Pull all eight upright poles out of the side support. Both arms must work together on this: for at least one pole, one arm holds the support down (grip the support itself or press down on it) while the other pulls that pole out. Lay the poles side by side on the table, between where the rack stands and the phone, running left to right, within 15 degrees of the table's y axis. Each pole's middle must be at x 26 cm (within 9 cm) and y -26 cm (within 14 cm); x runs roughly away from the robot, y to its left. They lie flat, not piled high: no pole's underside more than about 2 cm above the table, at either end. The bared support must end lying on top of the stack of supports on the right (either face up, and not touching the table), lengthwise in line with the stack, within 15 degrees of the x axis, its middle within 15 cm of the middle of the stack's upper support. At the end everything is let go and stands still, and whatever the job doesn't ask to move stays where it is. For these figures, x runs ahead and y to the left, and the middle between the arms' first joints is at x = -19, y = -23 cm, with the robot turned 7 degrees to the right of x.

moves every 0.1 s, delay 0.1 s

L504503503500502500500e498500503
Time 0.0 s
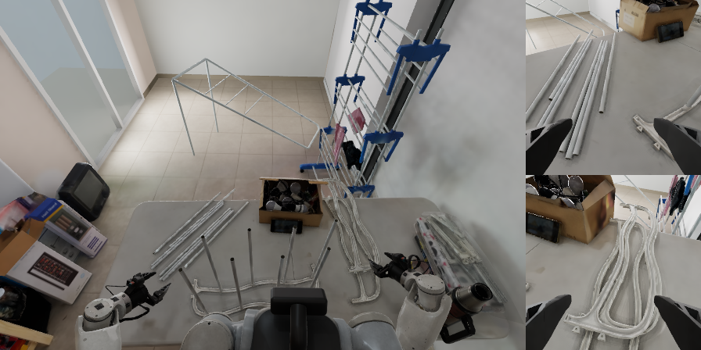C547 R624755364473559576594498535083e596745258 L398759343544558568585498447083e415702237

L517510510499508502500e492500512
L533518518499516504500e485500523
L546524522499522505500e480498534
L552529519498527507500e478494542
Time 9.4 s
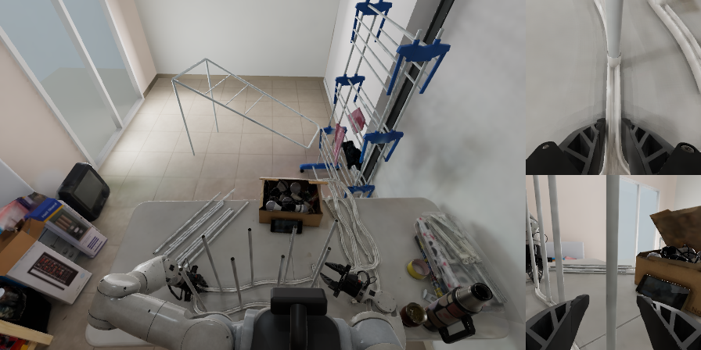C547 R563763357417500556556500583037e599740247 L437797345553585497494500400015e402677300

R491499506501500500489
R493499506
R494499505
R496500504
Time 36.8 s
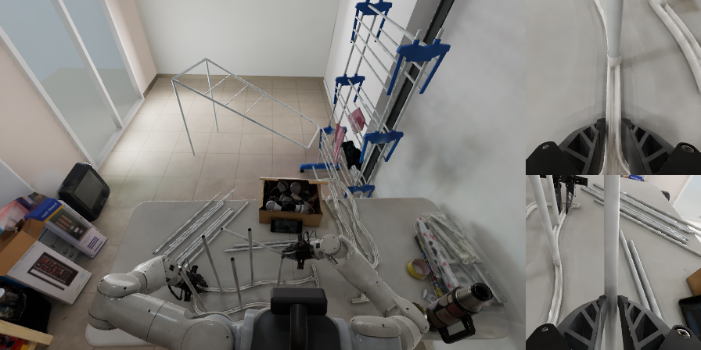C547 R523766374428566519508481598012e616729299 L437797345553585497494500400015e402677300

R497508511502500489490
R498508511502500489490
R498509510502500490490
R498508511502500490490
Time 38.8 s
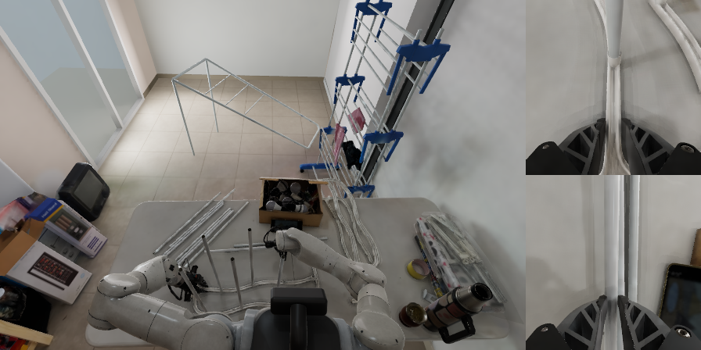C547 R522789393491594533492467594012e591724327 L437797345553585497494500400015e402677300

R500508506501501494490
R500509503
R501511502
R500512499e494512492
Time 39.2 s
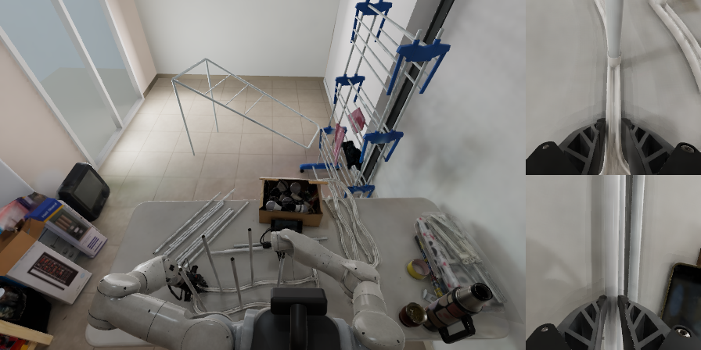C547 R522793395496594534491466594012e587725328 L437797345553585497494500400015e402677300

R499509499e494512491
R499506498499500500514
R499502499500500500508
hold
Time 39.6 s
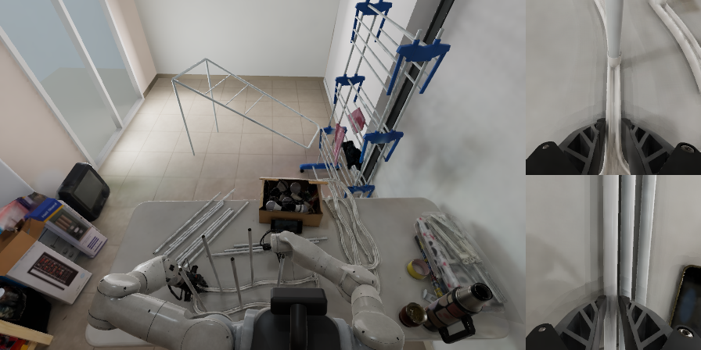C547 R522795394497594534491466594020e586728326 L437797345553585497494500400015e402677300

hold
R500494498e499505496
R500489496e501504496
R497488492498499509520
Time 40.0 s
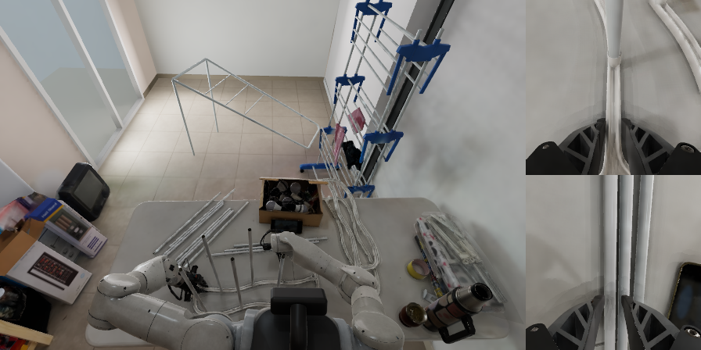C547 R522793393497594534491466593020e587729324 L437797345553585497494500400015e402677300

R499488492497498516520
R502489493497499519511
R499489491497499519500
R500489491497499519500
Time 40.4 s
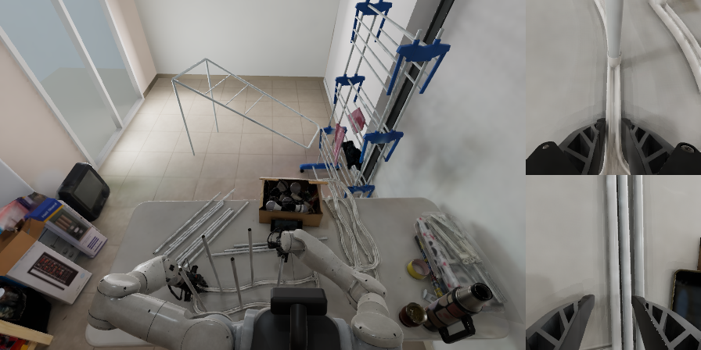C547 R521788390472592528496469595039e594732317 L437797345553585497494500400015e402677300

R500489491498499519500
R501489492497500518500
R501489491497499518500
R501488492498499519500
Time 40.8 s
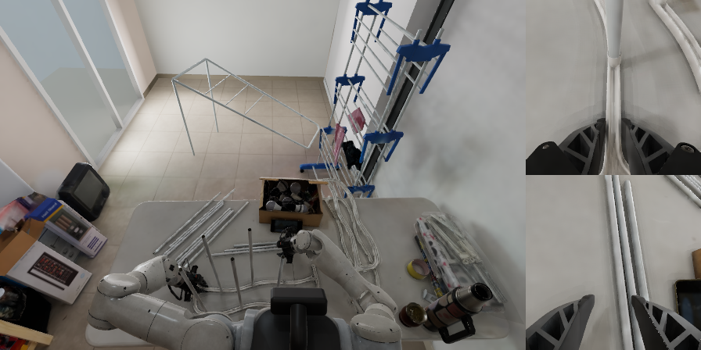C547 R520783386446581523502474596039e600735309 L437797345553585497494500400015e402677300

R502490491497499519500
R502490492496499518500
R502491493496500518500
R502496496498500510500e498506489
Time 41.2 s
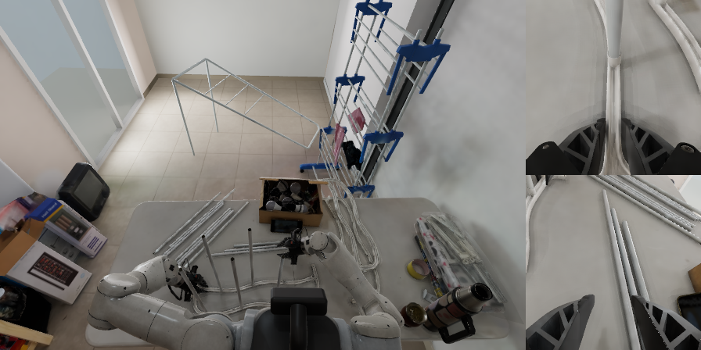C547 R519777383425564518506480598039e603738302 L437797345553585497494500400015e402677300

R504502498
hold
hold
hold
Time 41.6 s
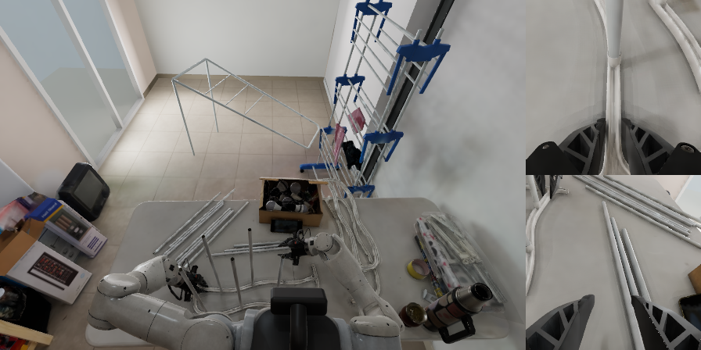C547 R520778382424563517507481598039e603739298 L437797345553585497494500400015e402677300

R498501492500499502500e502501495
R496505473499496507500e509502482
R496509449497494514500e517501465
R496507430495493520500e523497452
R496497418494494524500e526491445
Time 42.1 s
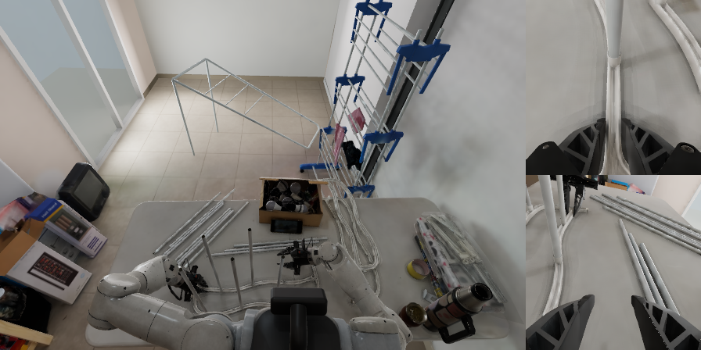C547 R518778364412546509502485599039e609738288 L437797345553585497494500400015e402677300

R498485417494497526500e527484444
R501475424493500526500e526478449
R504471438493502524500e522475459
R505473456494503519500e517478471
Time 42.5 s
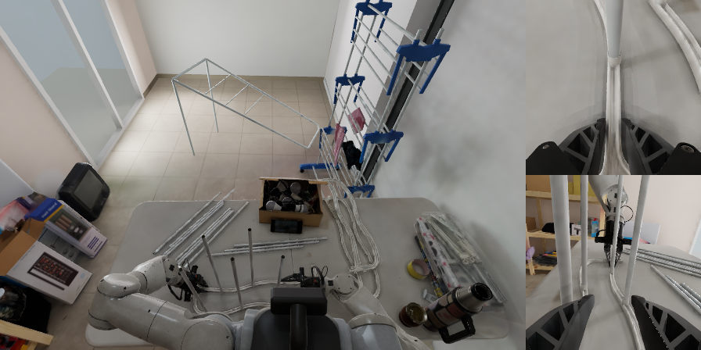C547 R519767334401509505505495600039e619731269 L437797345553585497494500400015e402677300

R504484475495503511500e510485483
R502495490498501503500e504494493
R501499498
hold
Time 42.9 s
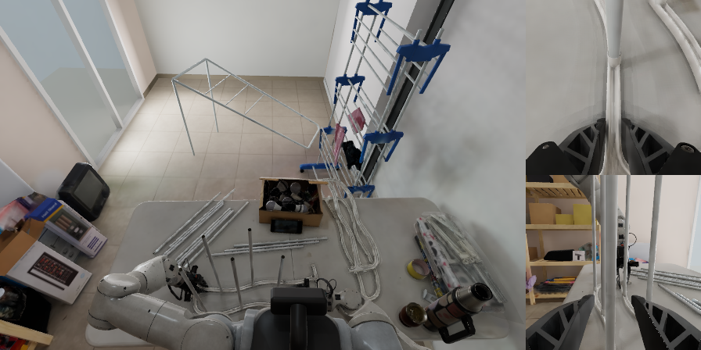C547 R520763328400500507507500600039e623727264 L437797345553585497494500400015e402677300

hold
hold
R495501500500500500493
R490500501500500500493
R490499502500500501495
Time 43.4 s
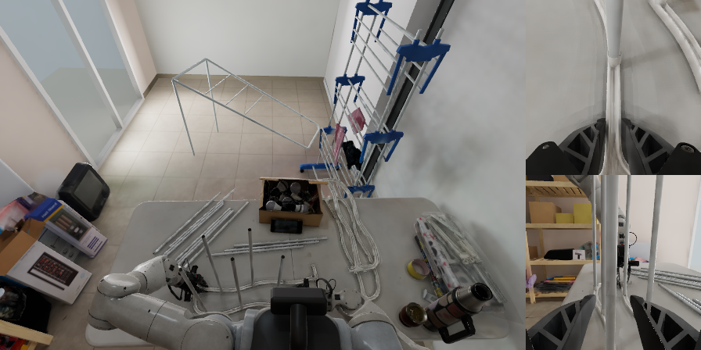C547 R519763327400500507507500600033e622728264 L437797345553585497494500400015e402677300

R491499502500500501493
R491500502500501500493
R491500502
R491499501
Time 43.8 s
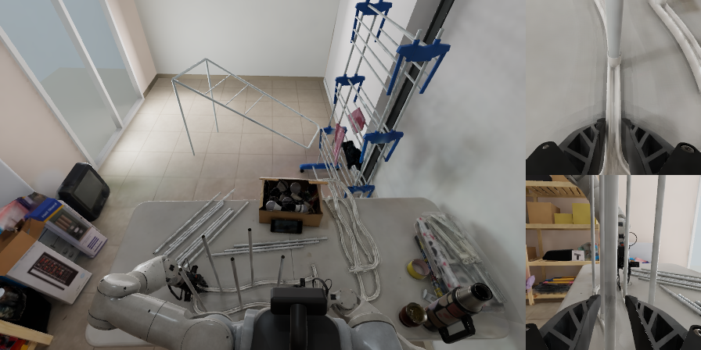C547 R515763328400500508508500600026e620730264 L437797345553585497494500400015e402677300

R492499502
R495499502
R497499501
R498499501500500500473
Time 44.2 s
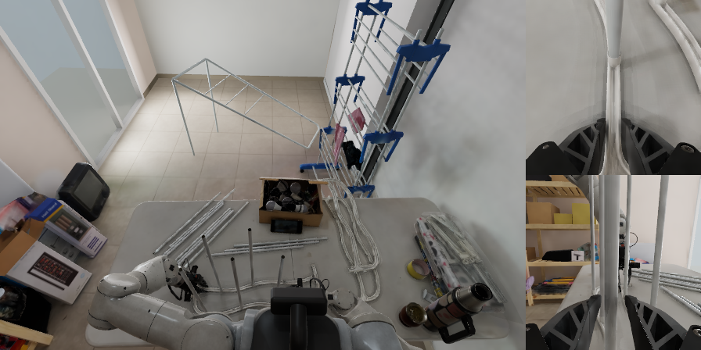C547 R513763328400500508508500600026e619731264 L437797345553585497494500400015e402677300

R498499501500500500473
R499498501500500500488
R499498501500500500489
R499497501500500500489
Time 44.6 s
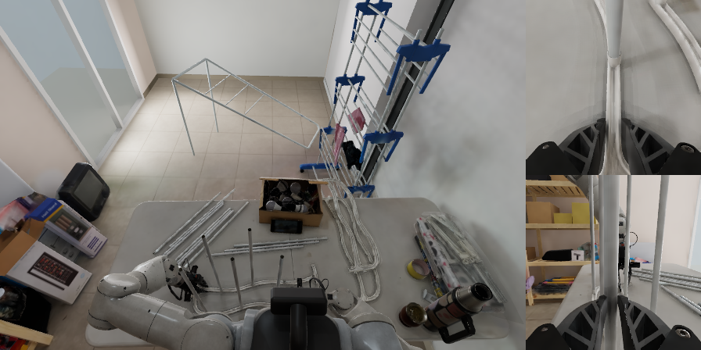C547 R513763328400500508508500600012e619731264 L437797345553585497494500400015e402677300

R500496501
R500492500
R500488500
R500487500
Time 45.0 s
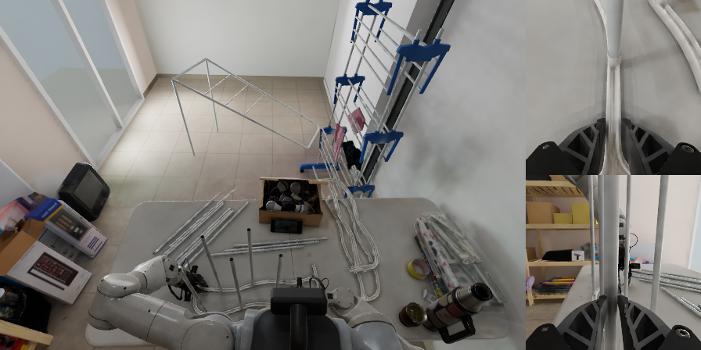C547 R513760328400500508508500600012e620730264 L437797345553585497494500400015e402677300

R500487500
R501492500
R501498500
hold
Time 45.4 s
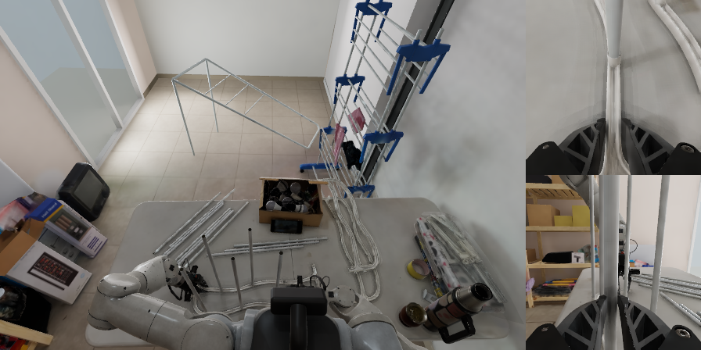C547 R513757328400500508508500600012e621729264 L437797345553585497494500400015e402677300

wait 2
R502500505499500498490
R504500511498501496490
R505497515498501495490
R505497515498501495490
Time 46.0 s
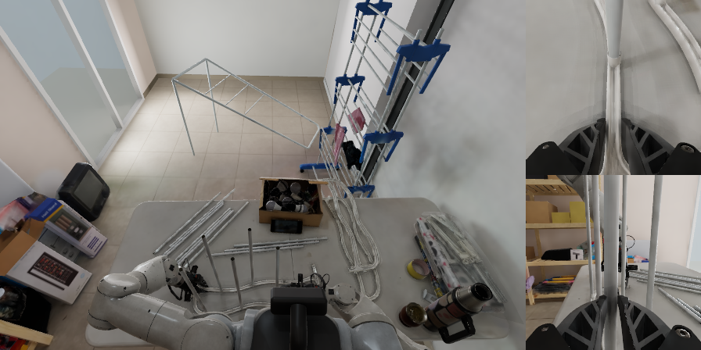C547 R514757331400505508509503600012e622728266 L437797345553585497494500400015e402677300

R505497515499502495490
R505497514499502495490
R504498514499501495490
R504499515499501495490
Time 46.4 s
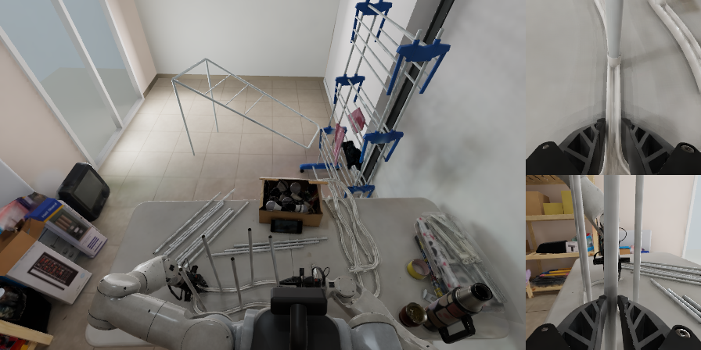C547 R515757337401513510511505599012e623727269 L437797345553585497494500400015e402677300

R504499515499501495490
R505499515499501494490
R505498516499501494490
R504498515499501495490
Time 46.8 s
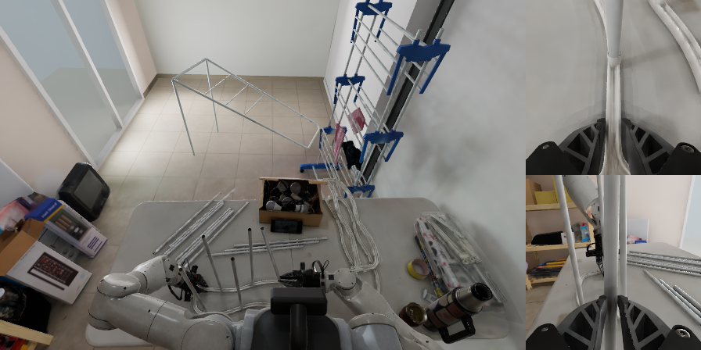C547 R517757343403522511513506599012e624727272 L437797345553585497494500400015e402677300

R503499515499501494490
R503501515500501493490
R502501515500501493490
R502501514500501493490
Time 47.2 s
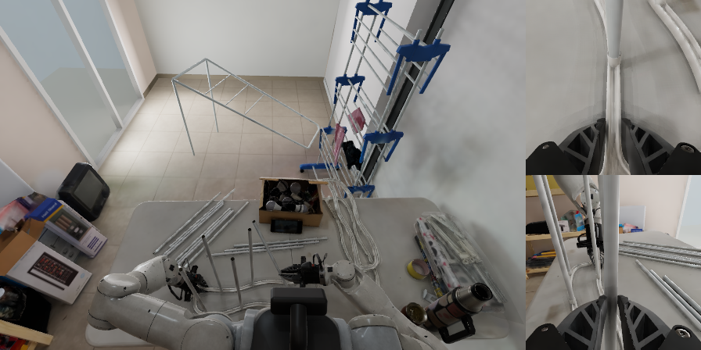C547 R518758349406532513515507599012e623728277 L437797345553585497494500400015e402677300

R501502515501500492490
R500502514501500491490
R500502514501500491490
R500503514502500490490
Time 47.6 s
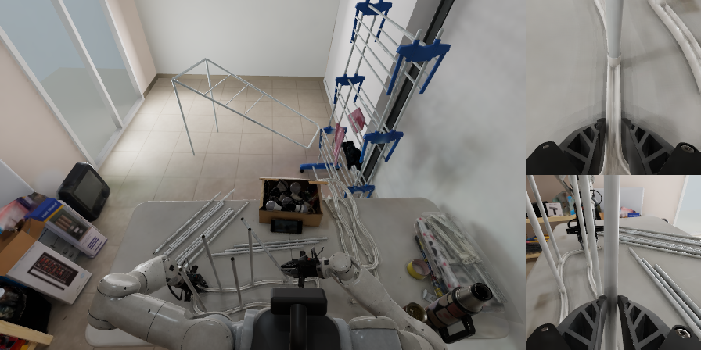C547 R519760355411544514517504599012e622728283 L437797345553585497494500400015e402677300

R500504514502499490490
R499503514502499490490
R500505514502500489490
R499505513503499489490
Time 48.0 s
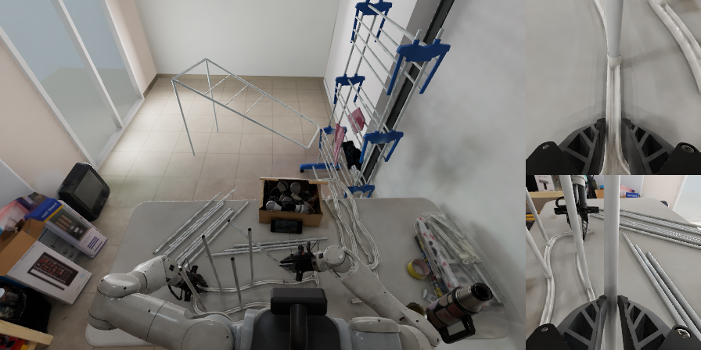C547 R519763360419557515517498599012e620728290 L437797345553585497494500400015e402677300

R499505513503499490490
R499506513502499490490
R499507512502499490490
R499507512503499490490
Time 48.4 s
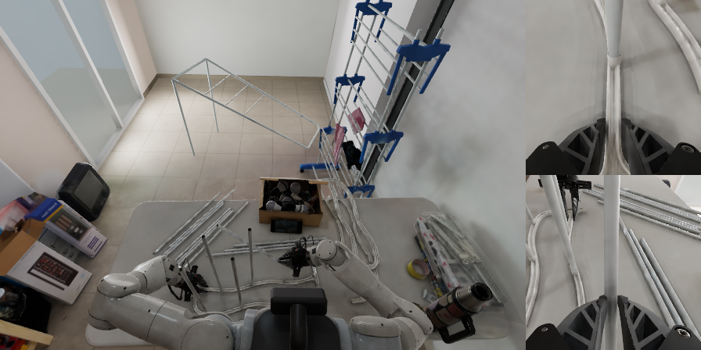C547 R519766365429568517515492599012e618728298 L437797345553585497494500400015e402677300

R499508512503499489490
R499508512502499489490
R498507511502499490490
R499508511503499490490
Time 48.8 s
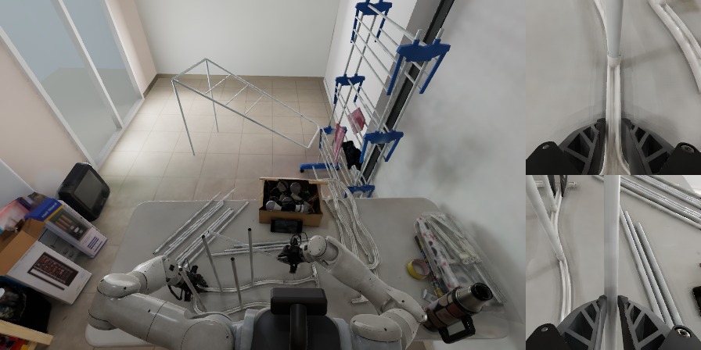C547 R519769370440578519512485598012e614727306 L437797345553585497494500400015e402677300

R499509511503499490490
R499509511502499490490
R499509511502499490490
R499509511503499490490
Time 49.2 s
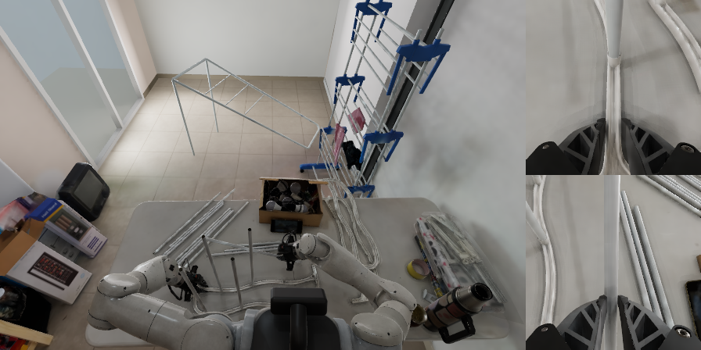C547 R519774375452585522509480598012e610725313 L437797345553585497494500400015e402677300

R499509511502499491490
R499509510502499491490
R500510511503499490490
R499510510502499490490
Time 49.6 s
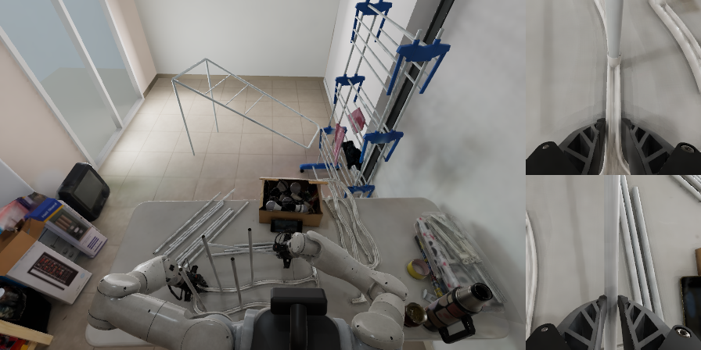C547 R519778379464590525504475597012e606723319 L437797345553585497494500400015e402677300

R500510510502499491490
R500510511503499491490
R500511510502499491490
R499510509502499491490
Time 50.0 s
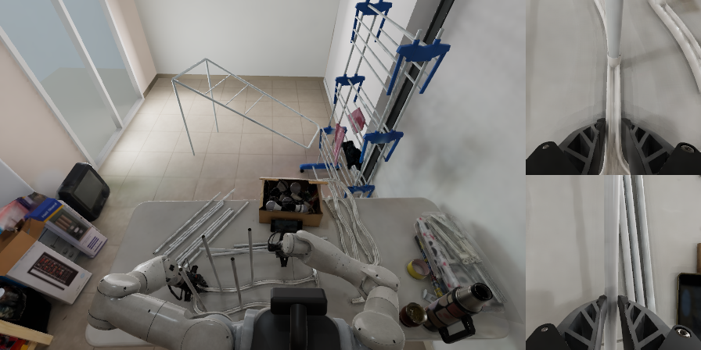C547 R518782383475593528499471596012e600721325 L437797345553585497494500400015e402677300

R501510510502500491490
R500511509502499491490
R501511510503499491490
R500511509502500491490e483503506
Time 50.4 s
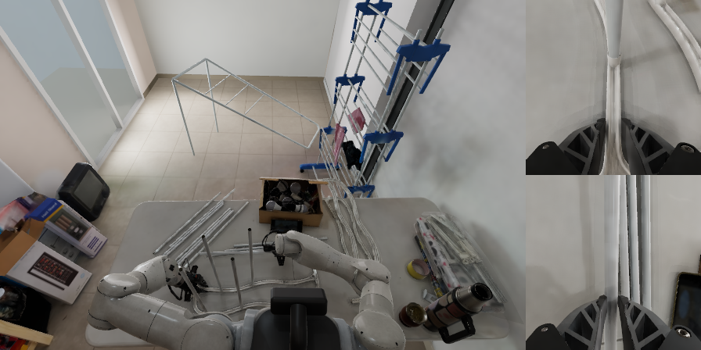C547 R518787387487594532494468594012e594720329 L437797345553585497494500400015e402677300

R500511509502500492490e482504505
R499513507501500493490
R501514504501500495490
R501512502
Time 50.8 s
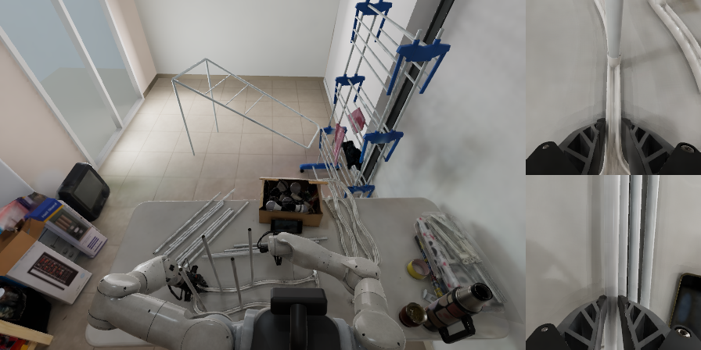C547 R518791390496594534491466593012e588721331 L437797345553585497494500400015e402677300

R501512500
R500510499e496511493
R499505500500500500514e496510493
R499503498499500501508
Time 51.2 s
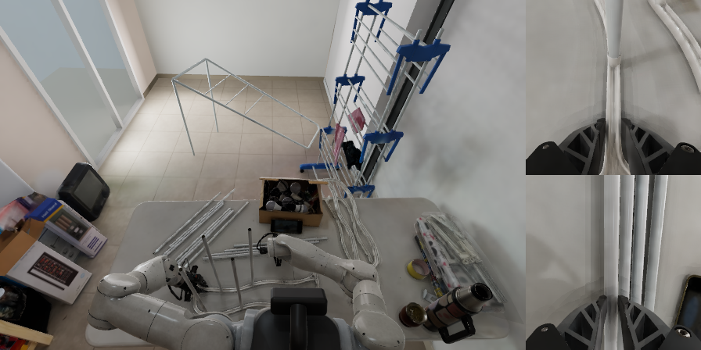C547 R518795390497594534491465593014e587723329 L437797345553585497494500400015e402677300

hold
hold
R501495498
R501489496
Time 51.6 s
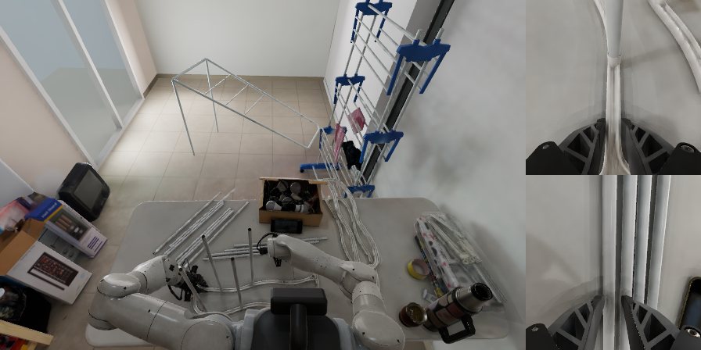C547 R518795389496594534491466594020e588725327 L437797345553585497494500400015e402677300

R498486495500500508520e511510487
R495487494499500516520e517520474
R496491490498501519511
R495489492499501519500
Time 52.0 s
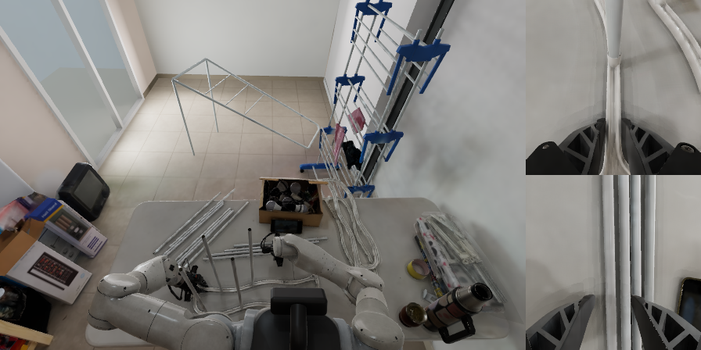C547 R516789387479592532497466594039e593729321 L437797345553585497494500400015e402677300

R496489492498500519500
R496489492498500519500
R497489493499501519500
R496489492499501519500
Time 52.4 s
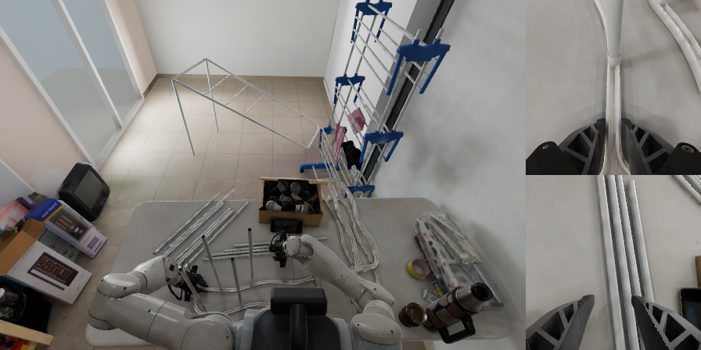C547 R514784383453583530505469595039e599734311 L437797345553585497494500400015e402677300

R497490492498501519500
R497490492498501519500
R498490493499501518500
R498489493499501518500
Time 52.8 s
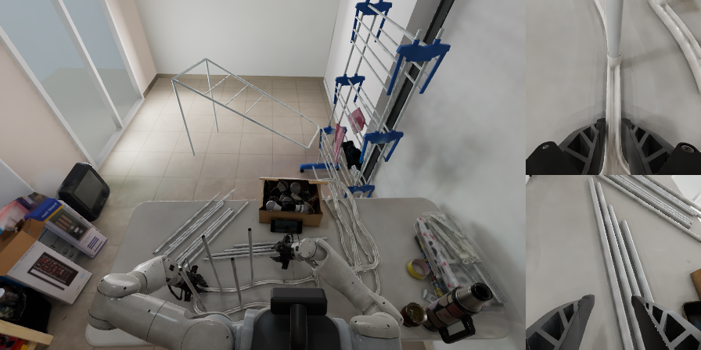C547 R512779380432568527514475596039e603738301 L437797345553585497494500400015e402677300

R497489493498501519500
R498490493498501519500
R498492493498501518500
R498491493498500518500
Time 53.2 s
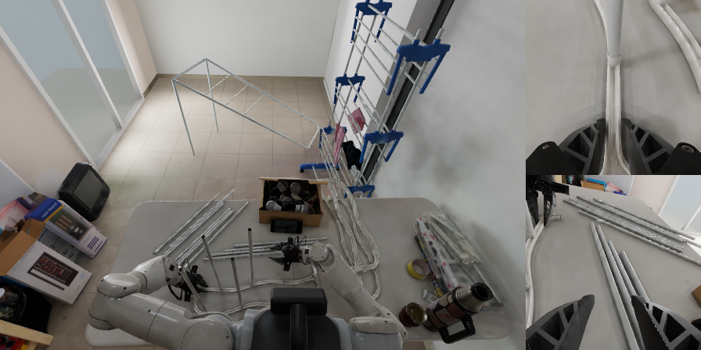C547 R510773377415547526520483596039e603741293 L437797345553585497494500400015e402677300

R499496496499500510500
R501502499e495504495
Re496503497
hold
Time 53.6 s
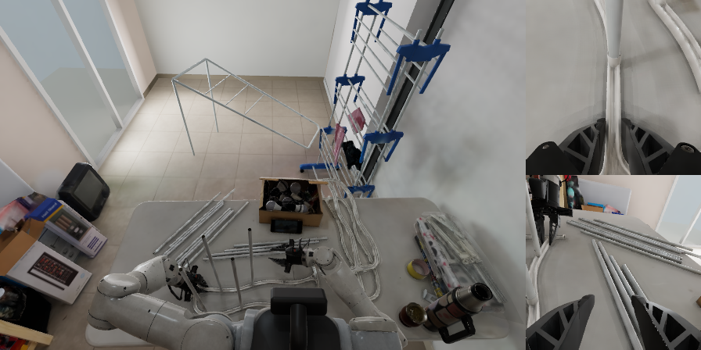C547 R509772376412539525521485597039e602742290 L437797345553585497494500400015e402677300

hold
hold
R496498497500499502500e500500501
R486495490500495505500e502497506
R475492480500489507500e505494512
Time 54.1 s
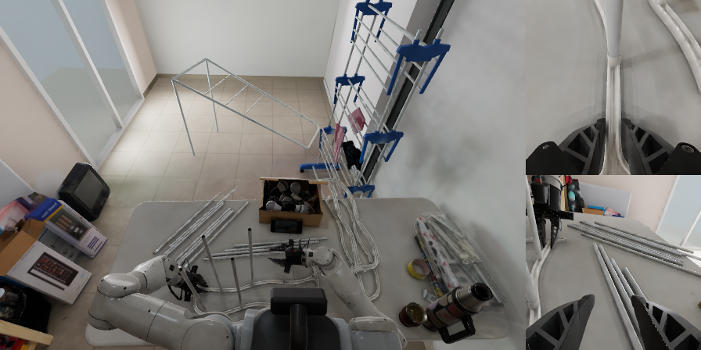C547 R507771374409536522519487597039e602742291 L437797345553585497494500400015e402677300

R469488473500486510500e507491518
R469487467499484512500e509488521
R476491465497485512500e511486522
R484492468496487512500e511484522
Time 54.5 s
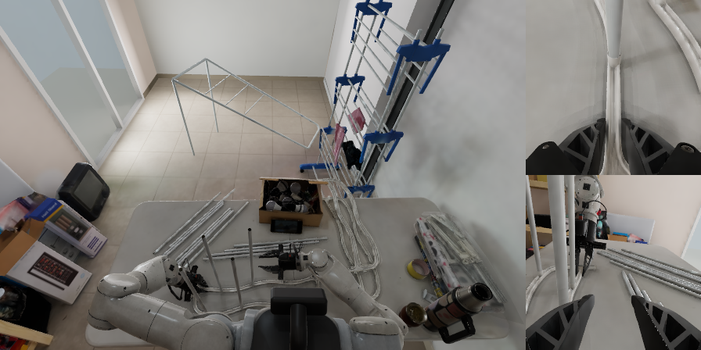C547 R495765360402518501500491600039e605738298 L437797345553585497494500400015e402677300

R493496474495491511500e511483520
R500499482495494509500e510484517
R505501488495496506500e509486514
R506502494496498504500e507488511
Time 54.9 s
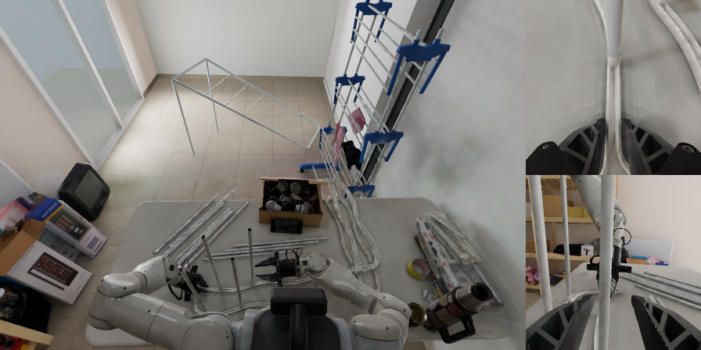C547 R494762351400502491491499600039e609732304 L437797345553585497494500400015e402677300

R505502497e504492507
R503502499e502497503
hold
hold
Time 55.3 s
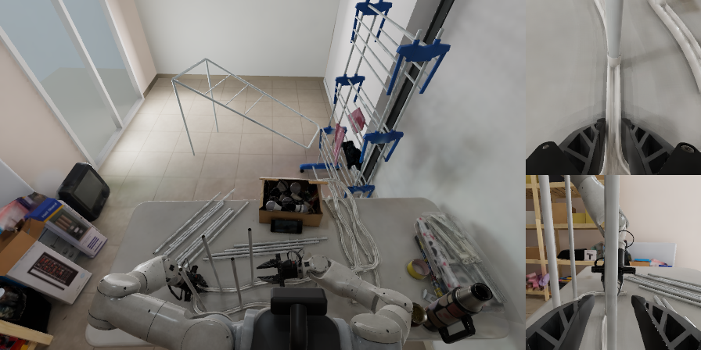C547 R495763350401501490490500599039e610730307 L437797345553585497494500400015e402677300

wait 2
R495500500500500501492
R490500500500500501492
R492500499
R493501499500500500493
